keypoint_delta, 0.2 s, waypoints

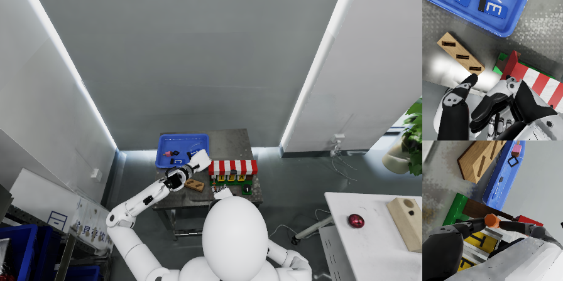R 14 1014 494, -45 36 82, -40 -90 18, 16, tips -4 117 209, -5 151 202, -15 117 145, -33 120 143, -51 125 142. L -57 911 582, 7 98 20, 89 -16 43, 43, tips 86 94 177, 88 166 183, 74 120 126, 90 121 117, 107 125 111. Camera 1117, 0 78 63, 100 0 0

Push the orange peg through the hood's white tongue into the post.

R500498527491484502503512496t500500500i500500500 L500500500507499503494501497t500501500i500499500l500500500
